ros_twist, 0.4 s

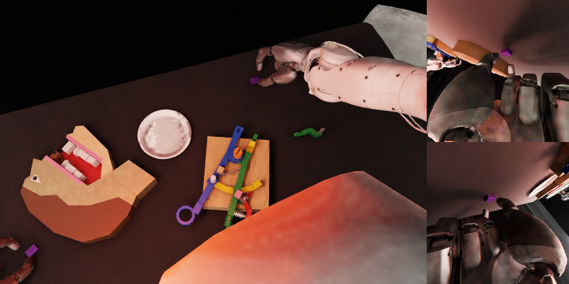R 599 -240 34, 16 47 -87, -93 37 3, 32, tips -54 -72 198, -50 -113 198, -28 -77 96, -8 -81 89, 9 -88 81. L 377 433 34, 31 -41 -86, 87 49 8, 32, tips -54 72 195, -52 113 195, -29 79 95, -10 81 92, 9 87 82. Camera 186 62 801, 34 -14 -93, -37 -93 0

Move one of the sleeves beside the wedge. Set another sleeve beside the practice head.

right_twist: {linear: {x: 0.003, y: 0.014, z: -0.044}, angular: {x: 0.00, y: 0.00, z: -0.03}}
right_gripper: {position: 0.035}
right_thumb: {thumb_x: 0.000, thumb_y: 0.000, thumb_z: 0.000}
right_index: {index_x: 0.000, index_y: 0.000, index_z: 0.000}
right_middle: {middle_x: 0.000, middle_y: 0.000, middle_z: 0.000}
right_ring: {ring_x: 0.000, ring_y: 0.000, ring_z: 0.000}
right_little: {little_x: 0.000, little_y: 0.000, little_z: 0.000}
left_twist: {linear: {x: 0.006, y: -0.011, z: -0.042}, angular: {x: 0.02, y: 0.00, z: -0.02}}
left_gripper: {position: 0.034}
left_thumb: {thumb_x: 0.000, thumb_y: 0.000, thumb_z: 0.000}
left_index: {index_x: 0.000, index_y: 0.000, index_z: 0.000}
left_middle: {middle_x: 0.000, middle_y: 0.000, middle_z: 0.000}
left_ring: {ring_x: 0.000, ring_y: 0.000, ring_z: 0.000}
left_little: {little_x: 0.000, little_y: 0.000, little_z: 0.000}
